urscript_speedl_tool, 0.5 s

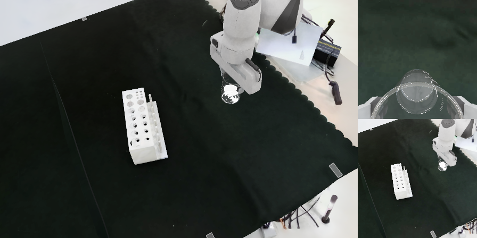R 138 642 616, 1 100 1, -51 0 86, 66. Camera 756, -4 80 59, 100 5 0

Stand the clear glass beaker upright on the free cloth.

speedl(in_tool([0.048, 0.130, 0.000, -0.01, 0.00, 0.22]), a=5)
rq_move(54)
